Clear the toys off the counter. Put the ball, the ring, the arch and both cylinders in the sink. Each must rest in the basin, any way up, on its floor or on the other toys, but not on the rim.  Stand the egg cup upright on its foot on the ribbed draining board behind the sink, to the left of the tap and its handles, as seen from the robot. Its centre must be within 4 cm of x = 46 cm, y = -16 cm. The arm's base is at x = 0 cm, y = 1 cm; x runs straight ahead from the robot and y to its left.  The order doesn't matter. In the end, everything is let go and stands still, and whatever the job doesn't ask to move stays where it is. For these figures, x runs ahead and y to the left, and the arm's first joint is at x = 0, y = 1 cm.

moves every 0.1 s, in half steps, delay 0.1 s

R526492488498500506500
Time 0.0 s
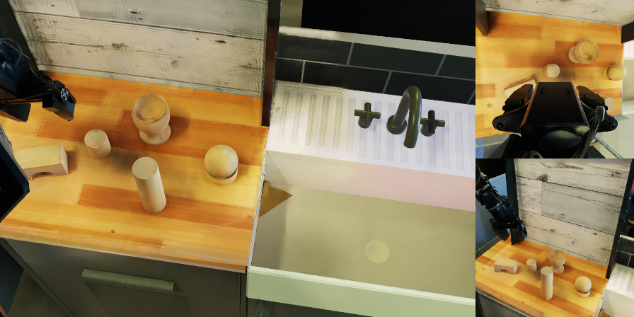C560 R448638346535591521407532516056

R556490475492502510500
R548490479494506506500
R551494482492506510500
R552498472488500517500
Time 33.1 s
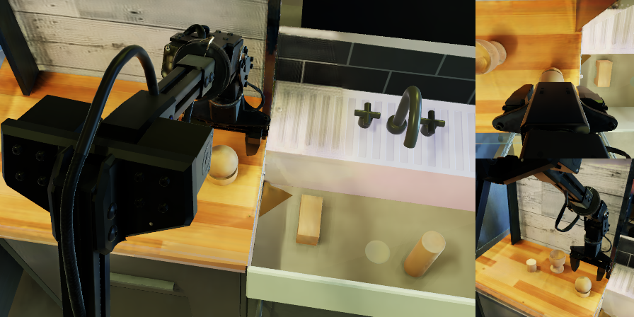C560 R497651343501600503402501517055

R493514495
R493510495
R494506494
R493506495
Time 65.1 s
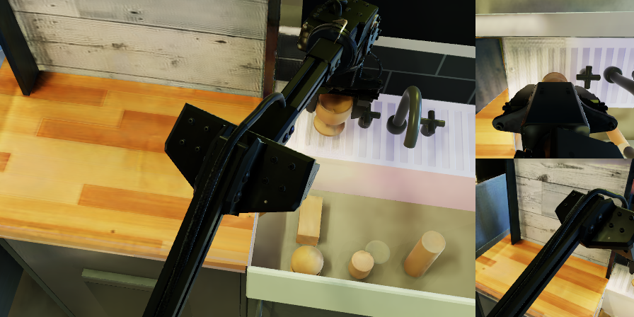C560 R532657360501600503401500515048

R511508500
R505502498500500500514
R500500500500498500510
R496502499500498500507
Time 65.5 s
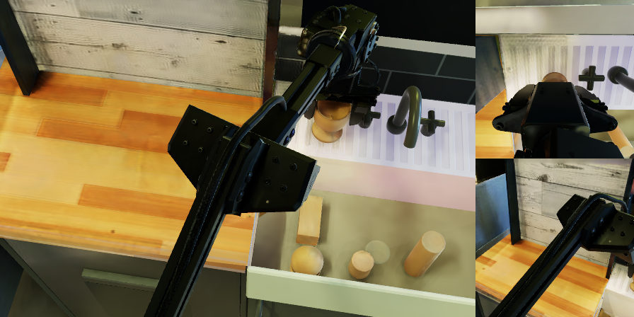C560 R531660359500600502401500515052

R494500500
hold
R503498499
hold
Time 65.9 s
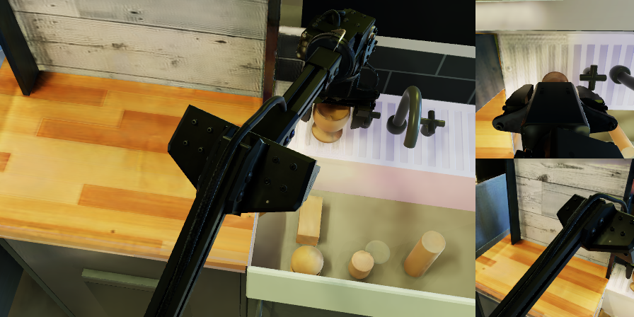C560 R531661359500600501401500515055

R504496499
R502496501
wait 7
R508462507503500497500
R513424517511500493500
R513416511510500495500
R512416502505500498500
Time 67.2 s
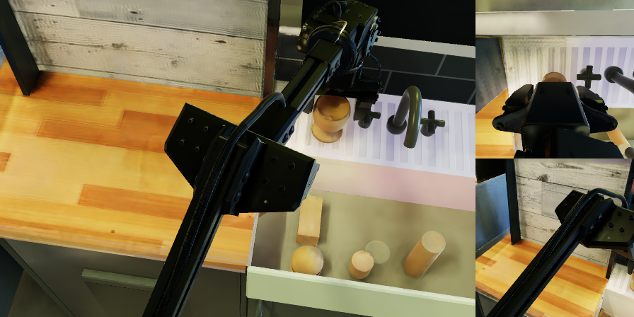C560 R532652361502600505401501515055

R509438480497502501500
R507456462492504504500
R505466462
R504478470
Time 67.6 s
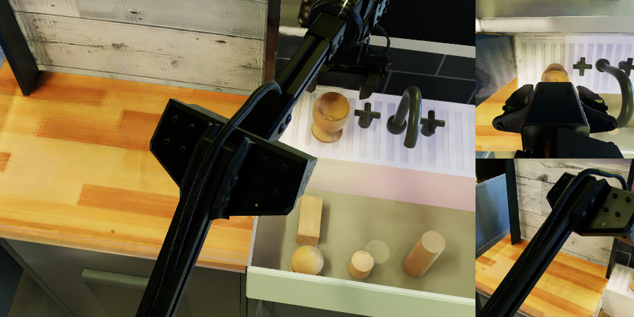C560 R531644358501600503401500515055

R504482478500500500500
R500486481
R500490481
R503492484500498500500
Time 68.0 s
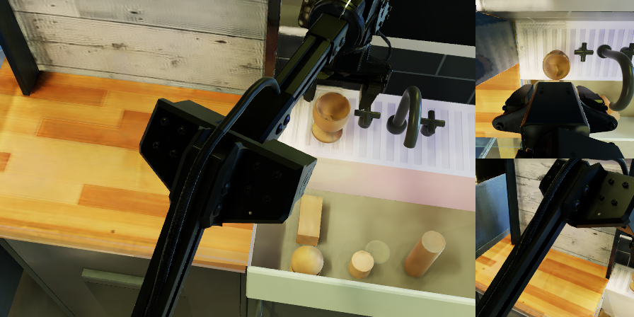C560 R530642353499600501401499515055

R502492484
R505494485
R508494490
R508494494
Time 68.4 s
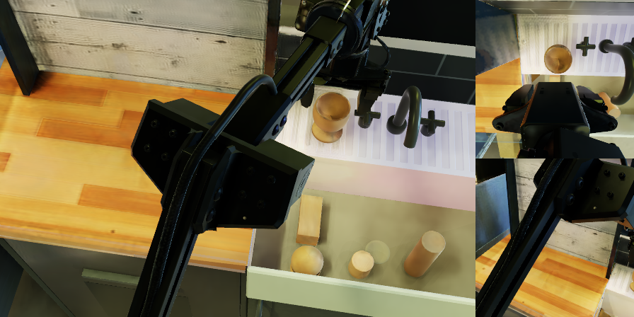C560 R529641351499600500401499514055

R508496496
R508496496
R508496496
R508498494
R507498498
hold
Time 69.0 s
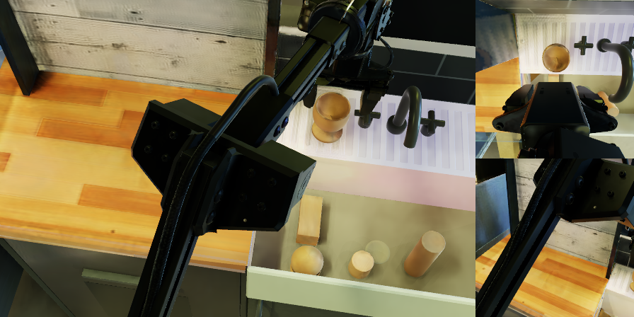C560 R530641351499600500401499514055

hold
hold
hold
hold
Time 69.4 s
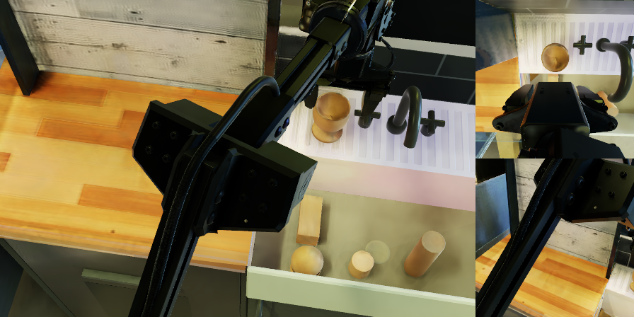C560 R530641350499600500401499514055

hold
hold
hold
hold
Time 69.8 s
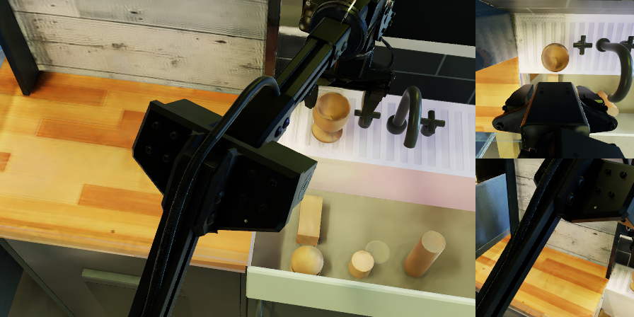C560 R530641350499600500401499514055

hold
hold
hold
hold
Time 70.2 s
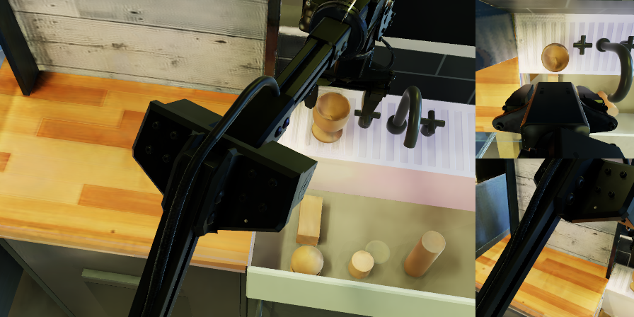C560 R530641350499600500401499514055

done
